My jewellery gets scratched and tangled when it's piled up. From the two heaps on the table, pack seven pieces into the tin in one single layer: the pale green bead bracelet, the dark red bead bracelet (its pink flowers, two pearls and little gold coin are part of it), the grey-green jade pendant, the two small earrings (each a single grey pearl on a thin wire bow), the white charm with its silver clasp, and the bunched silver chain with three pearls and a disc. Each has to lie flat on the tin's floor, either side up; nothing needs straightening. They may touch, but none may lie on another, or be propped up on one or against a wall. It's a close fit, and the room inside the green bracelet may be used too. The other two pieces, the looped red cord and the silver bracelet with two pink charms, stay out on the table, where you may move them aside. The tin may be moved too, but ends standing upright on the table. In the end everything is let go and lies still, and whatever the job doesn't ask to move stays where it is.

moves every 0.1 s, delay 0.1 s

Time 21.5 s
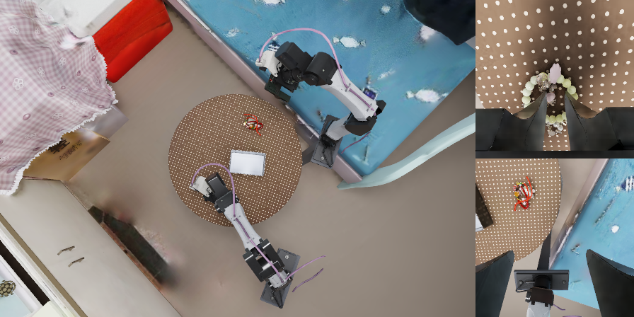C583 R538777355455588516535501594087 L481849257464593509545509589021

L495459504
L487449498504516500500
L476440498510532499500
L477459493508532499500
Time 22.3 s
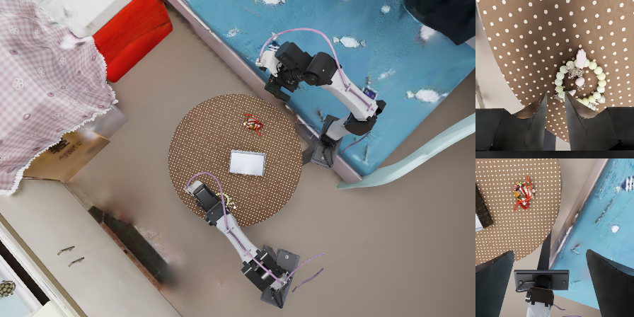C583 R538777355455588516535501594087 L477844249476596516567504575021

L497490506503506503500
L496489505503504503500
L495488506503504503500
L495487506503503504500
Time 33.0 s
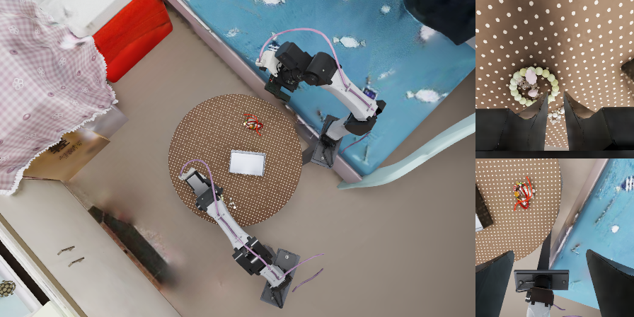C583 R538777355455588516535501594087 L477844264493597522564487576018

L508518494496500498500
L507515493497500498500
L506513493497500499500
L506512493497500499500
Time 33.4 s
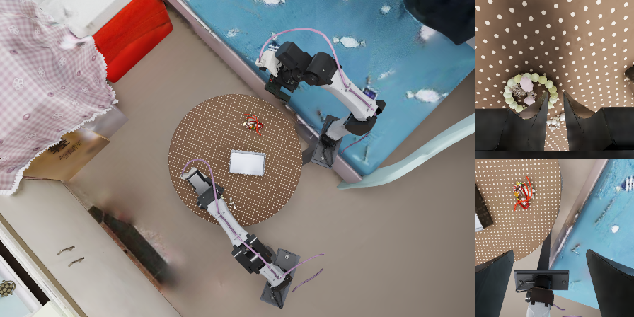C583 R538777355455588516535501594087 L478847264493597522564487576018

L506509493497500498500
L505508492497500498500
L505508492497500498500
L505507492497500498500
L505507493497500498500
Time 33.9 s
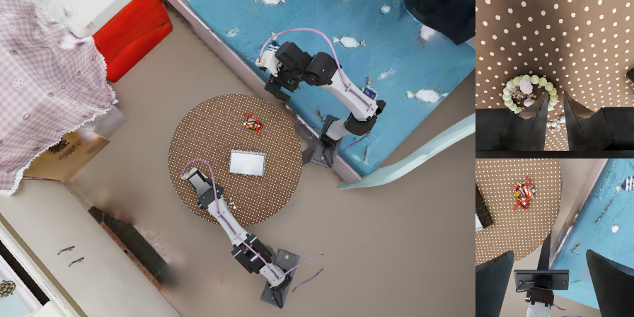C583 R538777355455588516535501594087 L478848264493597522564487576018

L504506494497500499500
L503504495
L502503496
L501501498
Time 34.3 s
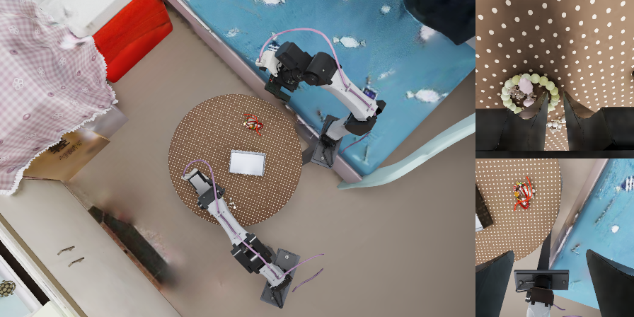C583 R538777355455588516535501594087 L479850263495598520564488576018

hold
hold
hold
L501500500500500500487
L500500500500500500487
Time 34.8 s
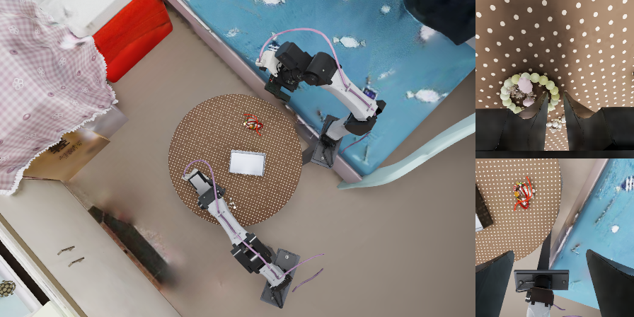C583 R538777355455588516535501594087 L480850263495598520564488576015

L500500500500500500495
hold
hold
hold
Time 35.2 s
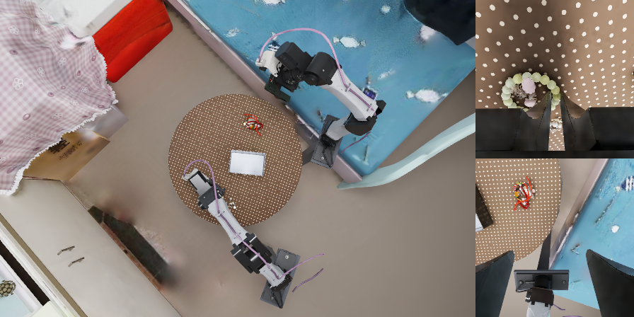C583 R538777355455588516535501594087 L480850263495598520564488576011

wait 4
L499495501501500501490
L497490502502500502490
L497486503503500502490
L496483503504500503490
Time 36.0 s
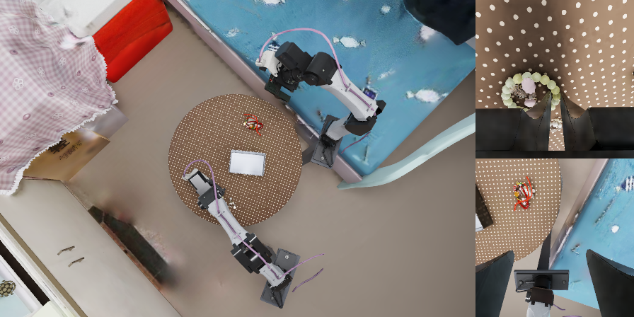C583 R538777355455588516535501594087 L480850263495598520564488576010

L496476504505500504490
L495470505506500505490
L494463506508500507490
L493456507509500508490
L494462506508500507490
L495471505507500505490
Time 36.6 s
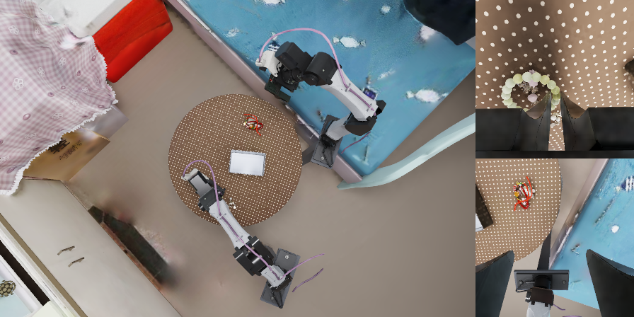C583 R538777355455588516535501594087 L479845263492597523564487576010

L496479504505500504490
L496482504504500504490
L496482504504500503490
L496481504504500504490
L496482504504500503490
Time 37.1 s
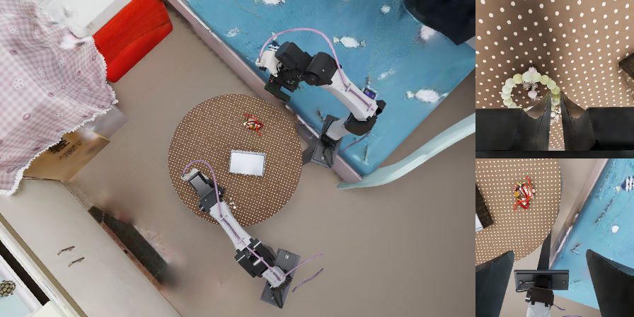C583 R538777355455588516535501594087 L479843264491597524564487575010

L497485503503500503490
L498492502
L498498501
L498500501
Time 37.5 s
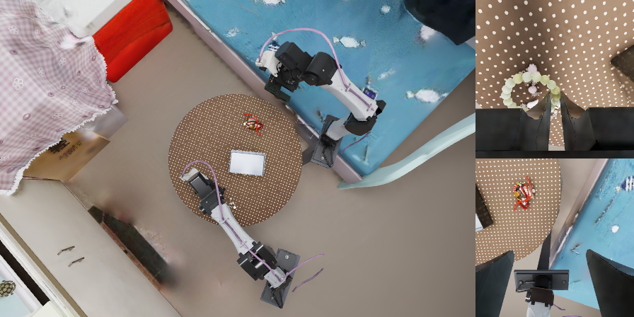C583 R538777355455588516535501594087 L478839264489596527565486575010

L498500501
hold
hold
hold
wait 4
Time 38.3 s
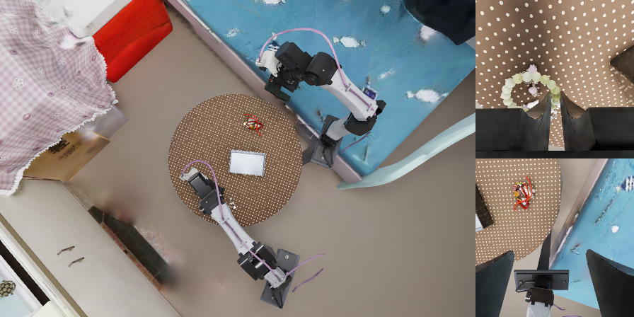C583 R538777355455588516535501594087 L478838265488595528565486575010

hold
L506489508501496500490
L512478516501492500490
L527468527500485497490
L538465534500478495490
L546470540500473494490
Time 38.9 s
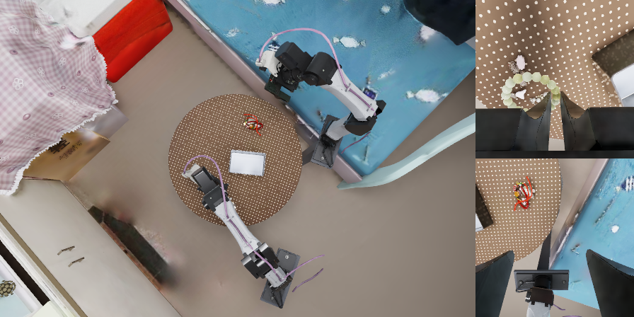C583 R538777355455588516535501594087 L483829270487596526559486579010

L549479542499470493490
L552495543499469492490
L553506546499468492490
L551513545499468492490
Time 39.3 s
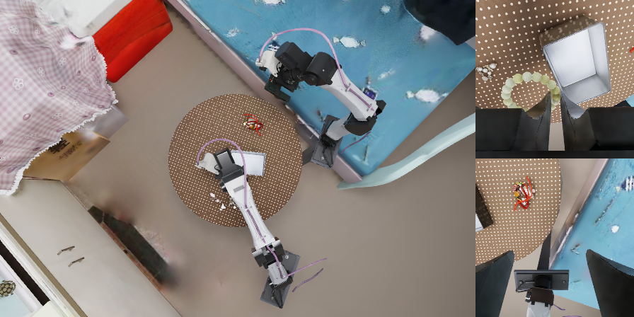C583 R538777355455588516535501594087 L501818284487596524539483590010

L548517545500469492490
L529527530498476495490
L511536516497483496490
L499534505496489498490
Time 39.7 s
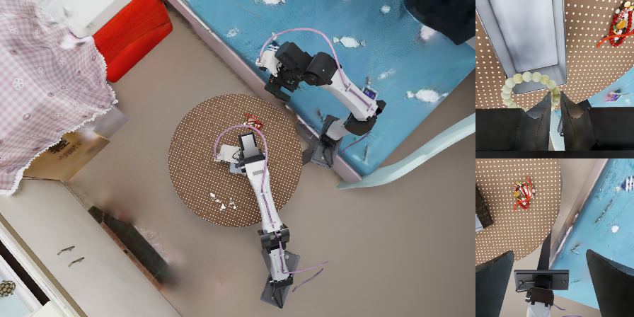C583 R538777355455588516535501594087 L518820297488597523517480596010

L494530501495493499490
L495527496494495499490
L496524496494497499490
L496522495494497499490
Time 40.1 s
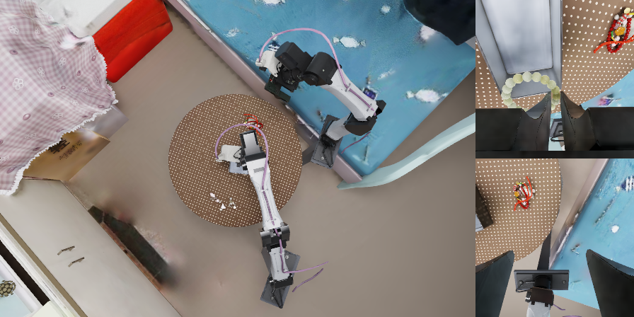C583 R538777355455588516535501594087 L518823299487597523512479597010

L496521495494498499490
L496521495495498499490
L496520495495498499490
L497517495495498499490
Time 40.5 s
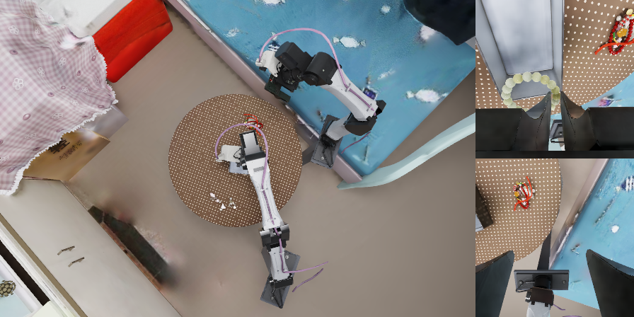C583 R538777355455588516535501594087 L518825299487597521511480597010

L497512497497499500490
L498507498
L498502498
hold
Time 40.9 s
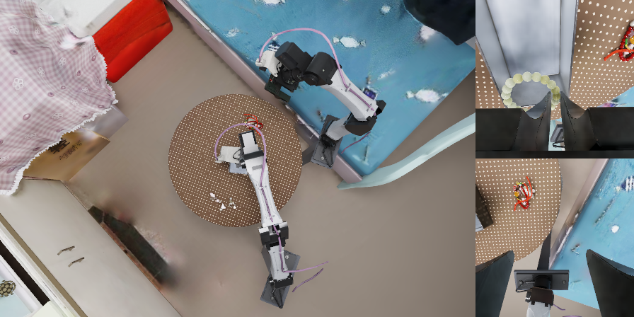C583 R538777355455588516535501594087 L517829298487598517510484598010

hold
L500498501
L501498501
L501498500
L501498500
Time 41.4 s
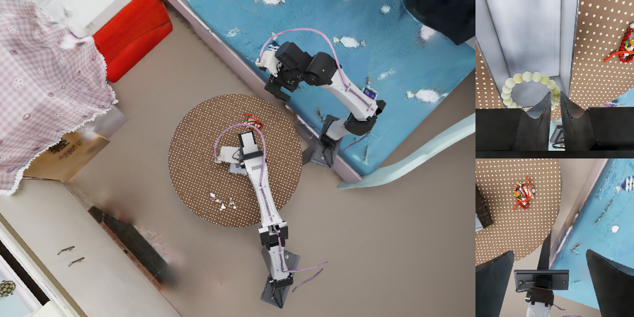C583 R538777355455588516535501594087 L517829298487598517509484598010

L501497500
L501496500
L501496501
L501498501502499500490
L501499502503498501490
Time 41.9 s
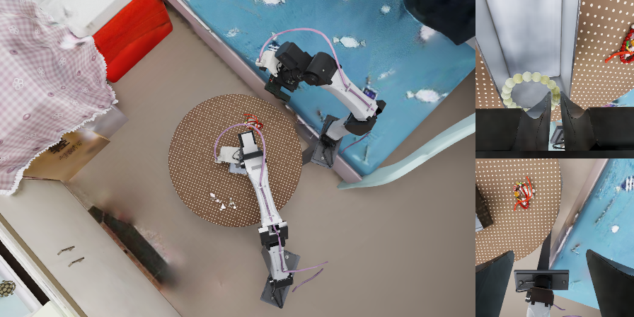C583 R538777355455588516535501594087 L517830298487598517509484598010

L502507500503498501490
L502509498503498501490
L504512497
L505515496
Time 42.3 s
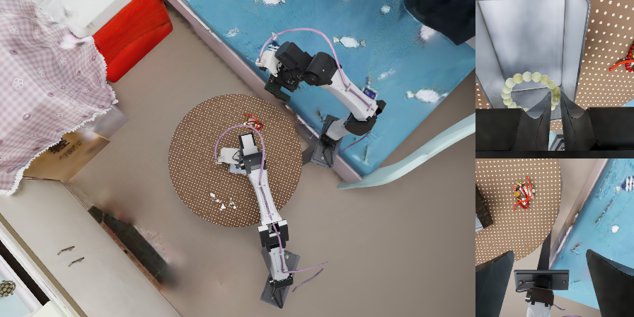C583 R538777355455588516535501594087 L517837298486597518508483598010

L505515496
L504513496500499500490
L503508498
L503506501
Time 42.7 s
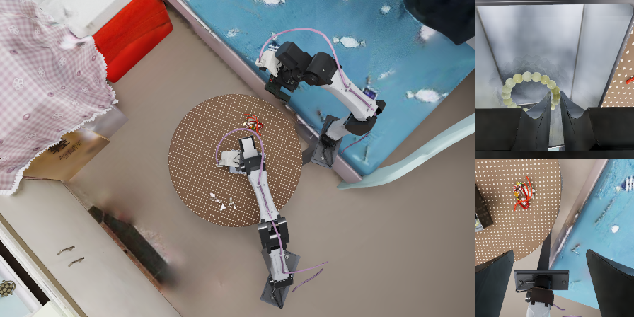C583 R538777355455588516535501594087 L517845296486598517507484598010

L503506500
L503504499500500500490
L503501500
L503500501
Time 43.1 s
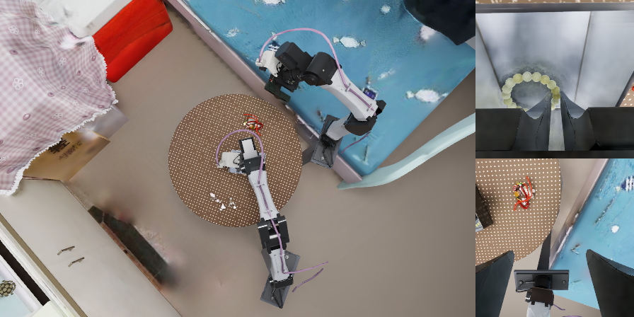C583 R538777355455588516535501594087 L517848296486598517507484598010

L503499501
L503499501
L503499501
L503499501
L503499501
L503499501
L503499501
L502499501
hold
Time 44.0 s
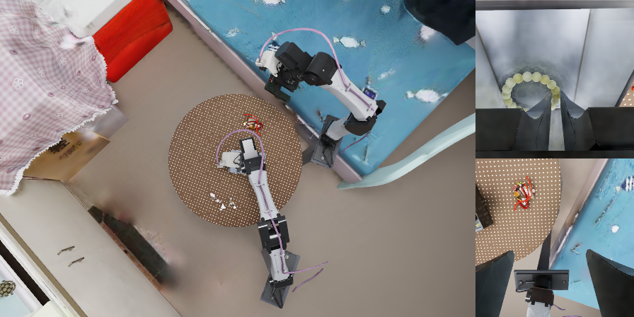C583 R538777355455588516535501594087 L517848296486598517507484598010

hold
hold
L500498501501500500514
L499497501501500500506
L500494501
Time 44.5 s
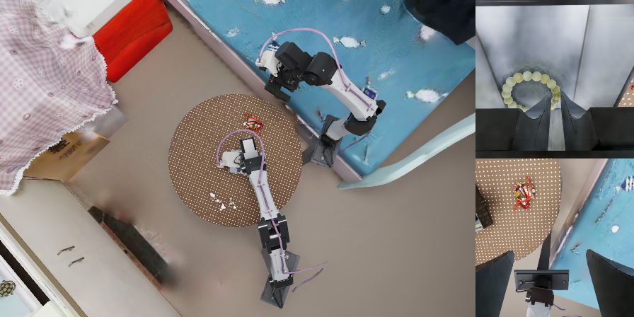C583 R538777355455588516535501594087 L518848296486597518507483598015

L500489502502500501500
L499486503503500501500
L499482503504500501500
L499477504505500501500
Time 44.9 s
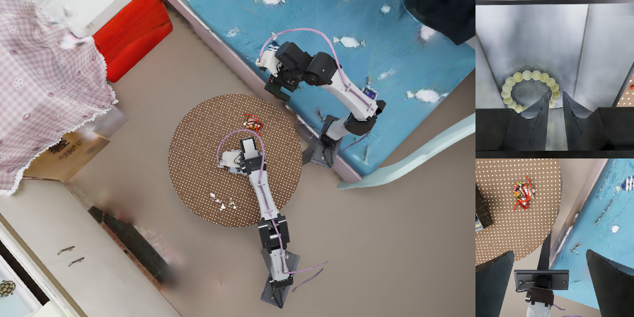C583 R538777355455588516535501594087 L518848297486597518507483598016

L498474504506500501500
L498467505506500501500
L498461506505500501500
L498453505504500501500
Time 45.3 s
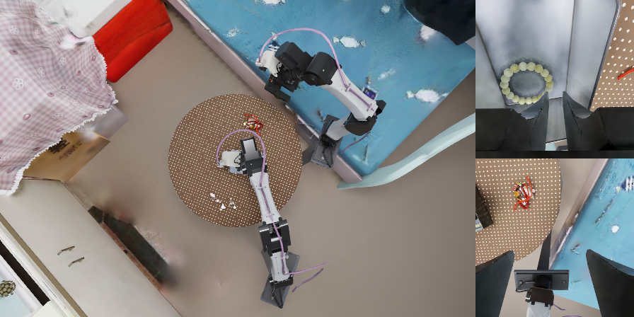C583 R538777355455588516535501594087 L517842297485597521507480598016

L498446507505500501500
L493452495504508503500
L488461483501517504500
L480475464498535507527
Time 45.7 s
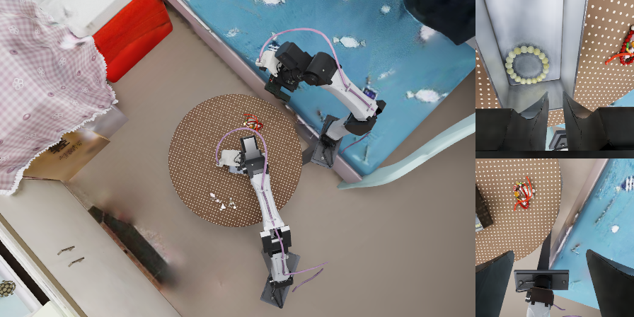C583 R538777355455588516535501594087 L517830296485596522510479597016

L473486450496551510527
L468494440496561513516
L469496438497568514500
L472499438499572515500
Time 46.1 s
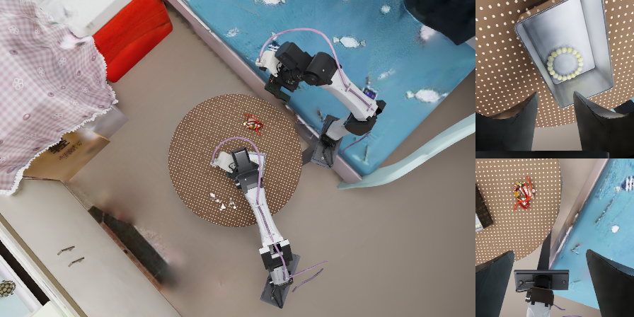C583 R538777355455588516535501594087 L510826281486596526552485584043

L473501440501574514500
L473506441503575514500
L473509444505576513500
L479516456506566510500
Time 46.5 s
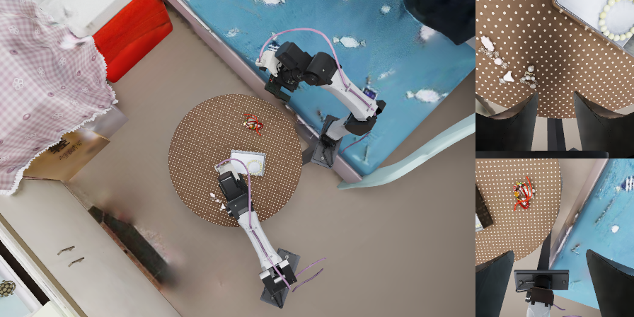C583 R538777355455588516535501594087 L500828260493594533594495535043

L484522470507555507500
L494527488506538503500
L500529497505524501500
L502522503504514499500
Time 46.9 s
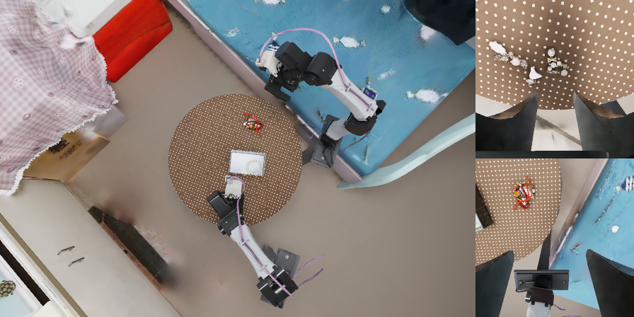C583 R538777355455588516535501594087 L494835249503593537599501488043

L503518501502508497500
L502513501502505496500
L503511500501504496500
L503510500500503496500
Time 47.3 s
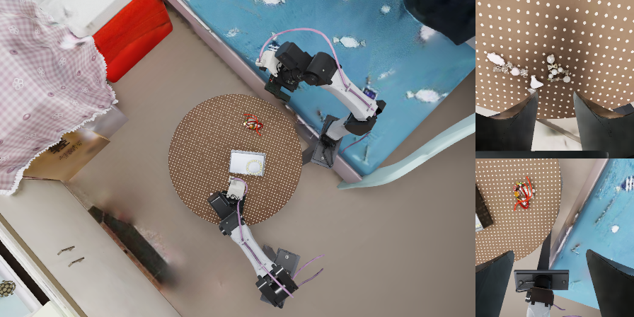C583 R538777355455588516535501594087 L494839249504592539598504481043

L502509500500503496500
L502509500500502496500
L502508500500502496500
L501507500501502496500
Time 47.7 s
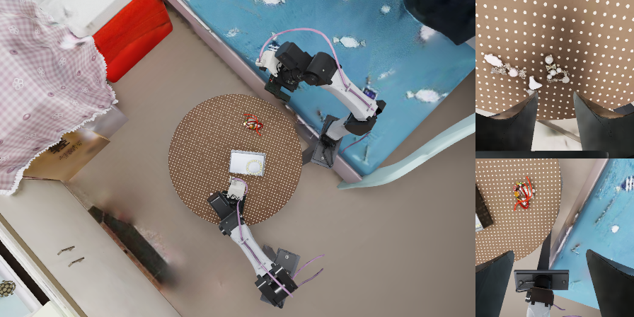C583 R538777355455588516535501594087 L495840249505592538598503480043

L501503501
hold
hold
hold
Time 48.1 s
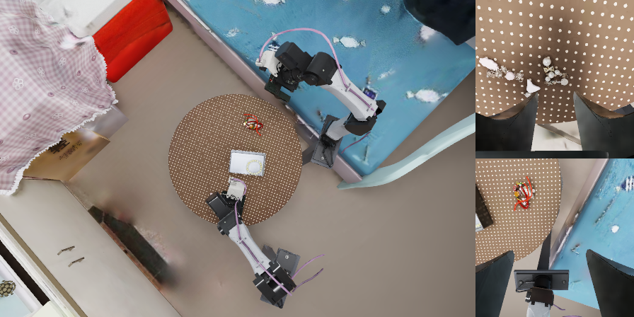C583 R538777355455588516535501594087 L495841249509592539598500478043

hold
hold
L499504500
L499509500
L500514499
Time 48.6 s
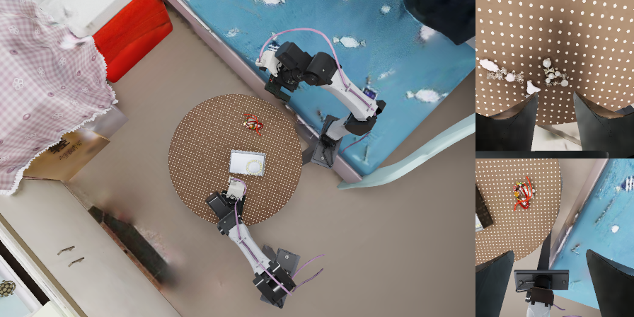C583 R538777355455588516535501594087 L495841250509591540598500478043

L501517498
L501516497
L501514498
L501511498
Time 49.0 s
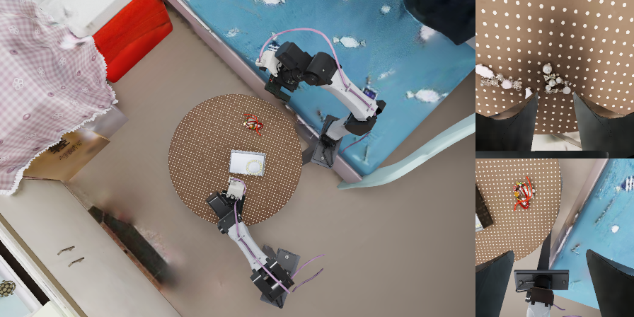C583 R538777355455588516535501594087 L495846250509591540598500478043

L500509498
L500507498
L501505498
L500503498
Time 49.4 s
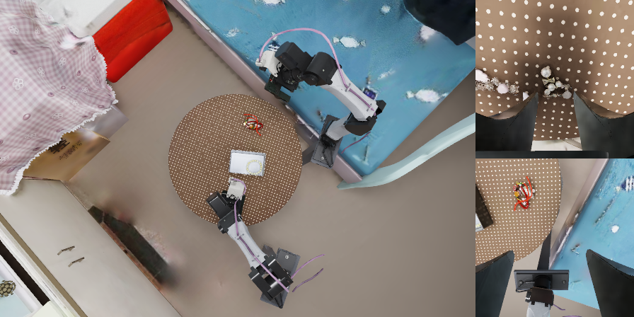C583 R538777355455588516535501594087 L495849250509591540598500478043

L500502498
L500502499
hold
L500501498
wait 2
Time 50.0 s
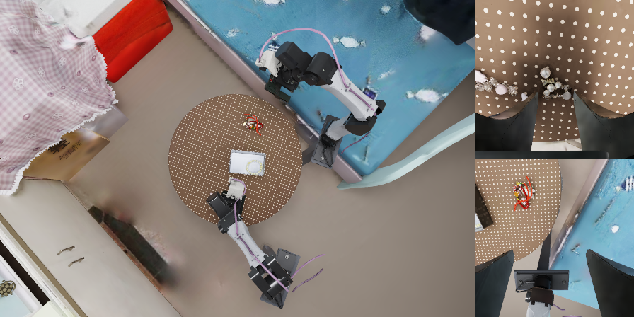C583 R538777355455588516535501594087 L495850249509591539598500478043

hold
hold
L500500500500499500479
L500500500500499500479
L500500500500499500488
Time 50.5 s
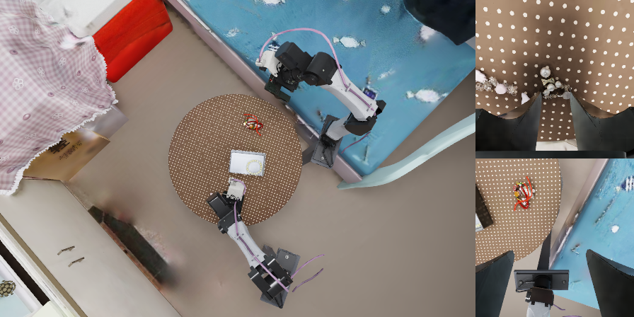C583 R538777355455588516535501594087 L495850249509591539598500478032

L500500499500499500493
L500500500500499500493
L500500500500499500493
hold
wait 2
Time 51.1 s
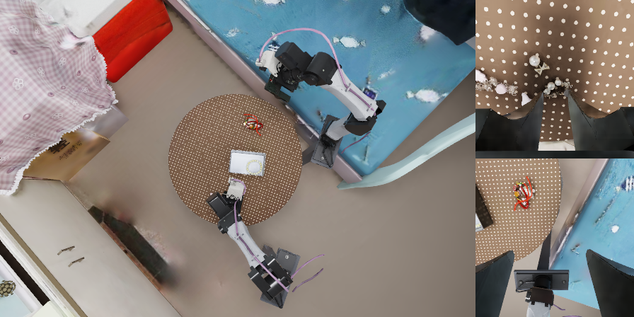C583 R538777355455588516535501594087 L495850249509591539598500479030

hold
L499494501501500501490
L498487503503501503490
L497481504505501504504
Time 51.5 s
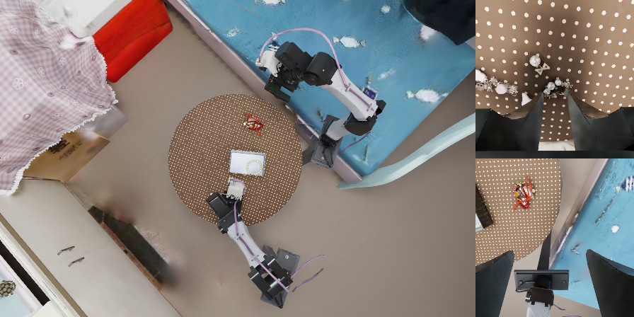C583 R538777355455588516535501594087 L495850249509591540598500479030

L496474506506501506500
L493465508509501508490
L493459509510501509490
L501447529510497504504
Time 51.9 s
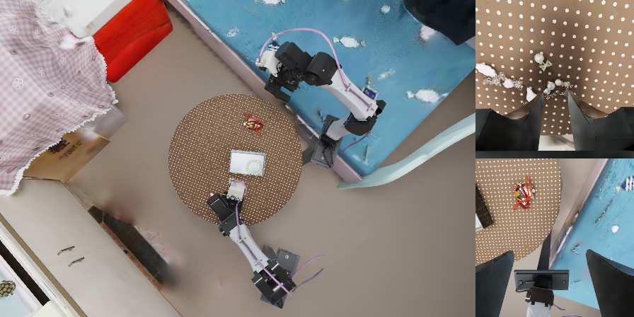C583 R538777355455588516535501594087 L494844250505590544598504479029

L509438549508492498500
L514430566509488494490
L519430574510485492490
L524456575508483489504
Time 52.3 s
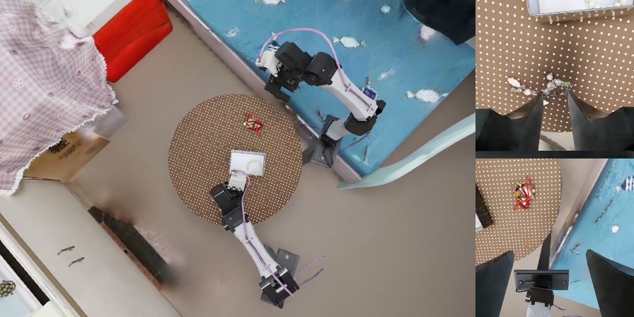C583 R538777355455588516535501594087 L496826264503586552599505485029

L527478579507482488500
L528495578506482488490
L526501576506481489490
L516510550504485492504
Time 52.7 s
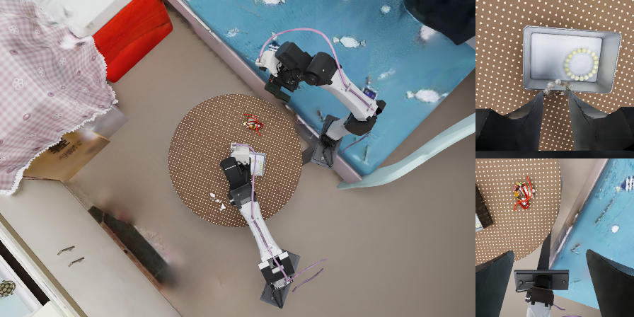C583 R538777355455588516535501594087 L505821289505581558600494499029

L507518526501489495500
L501516509500494498490
L500514504499497500490
L500510501498498500504
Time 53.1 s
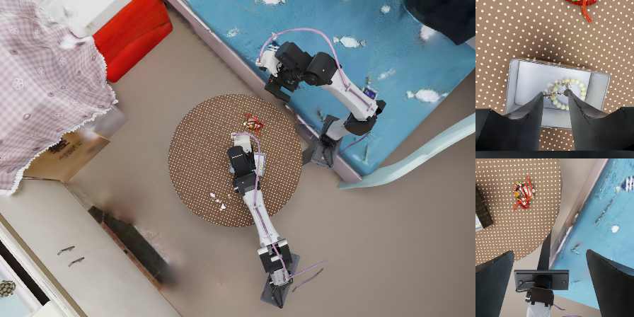C583 R538777355455588516535501594087 L509826298504579561599489509029

L500506502
L500504502499499501490
L500503502
L499503502499500501504
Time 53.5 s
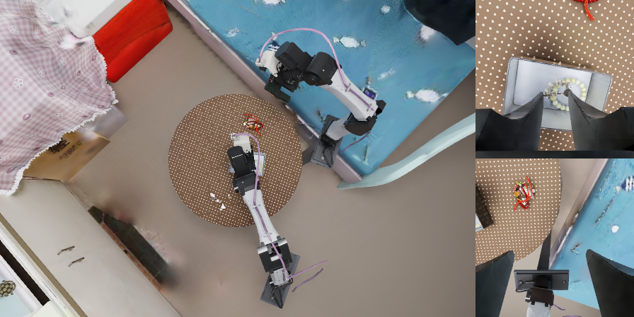C583 R538777355455588516535501594087 L509827298504580560599488510029

L499503502
L499502502500500501490
L499500502
L499497502501500501504
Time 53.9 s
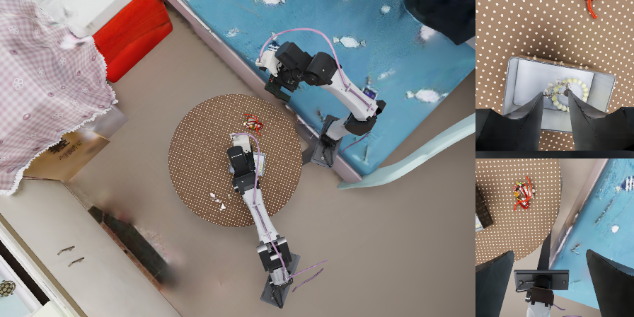C583 R538777355455588516535501594087 L509829298503581559599488510029

L500498501
L500498501500500500490
L500498501
L500497502501500500504
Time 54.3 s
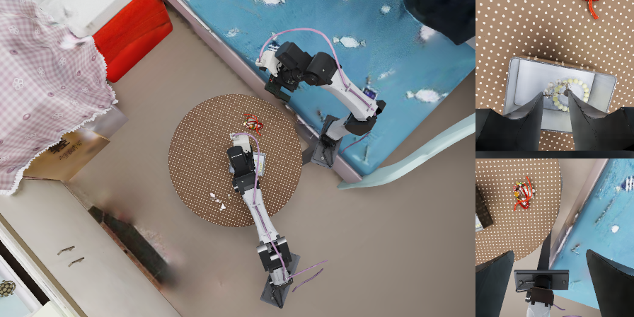C583 R538777355455588516535501594087 L508829298503581559599489511029

L497497504501506501500
L494497505501511503490
L497510504500511502490
L500523500499509500504
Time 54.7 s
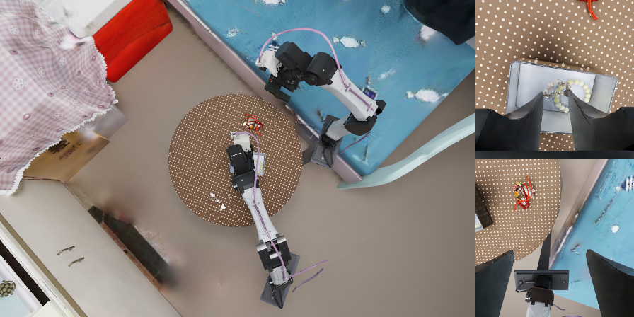C583 R538777355455588516535501594087 L508829299504581559599490506029

L502531501499506500500
L504537500498504499490
L505537498497503498490
L505535497497503498504
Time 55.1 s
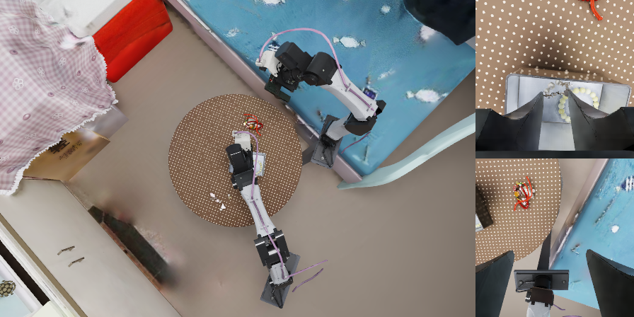C583 R538777355455588516535501594087 L508836301505580560600492502029

L505528497498502498500
L505524497498502499490
L505520497498502499490
L504519496498502499504
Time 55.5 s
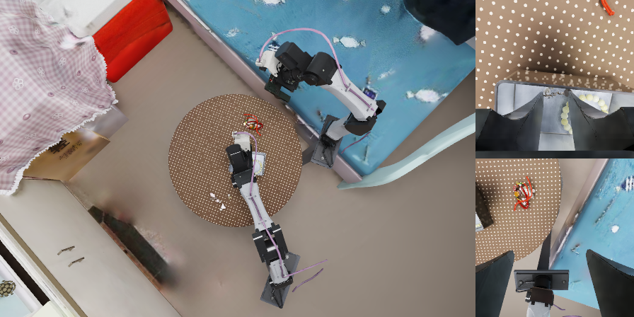C583 R538777355455588516535501594087 L507843302506580559600492502029

L504516495
L504513495498502498490
L504510495
L504509495499502499504
